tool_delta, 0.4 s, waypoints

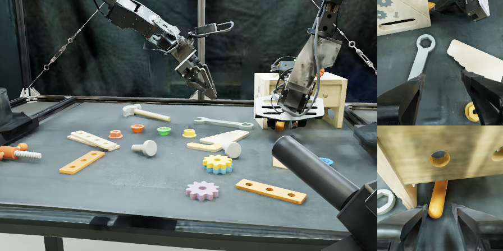R 234 255 891, 9 59 80, 99 0 -11, 33. L 59 175 901, 70 71 -9, -13 0 -99, 42. Camera 270, 0 27 96, 100 0 0

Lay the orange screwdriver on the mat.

R502505502499500500499 L500500500500500500499
